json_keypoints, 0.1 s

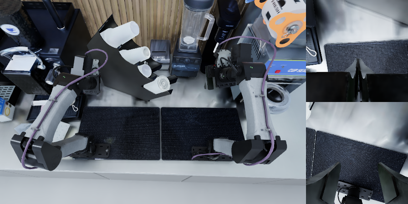R 258 -280 255, 54 21 -82, 27 -96 -7, 71. L 250 267 190, 57 -3 -82, -3 -100 2, 0. Camera -200 -10 892, 49 1 -87, 3 -100 1
{"right": {"points": [193.2, -305.0, 353.0, 245.9, -236.0, 258.6, 269.9, -323.1, 251.8]}, "left": {"points": [181.3, 271.4, 288.6, 249.9, 257.3, 190.7, 250.5, 277.2, 190.2]}}

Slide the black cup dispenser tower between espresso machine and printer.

{"right": {"points": [196.5, -263.0, 324.0, 246.1, -168.5, 253.0, 295.0, -243.6, 244.3]}, "left": {"points": [207.6, 272.2, 226.3, 301.4, 245.7, 155.6, 304.1, 265.5, 154.5]}}
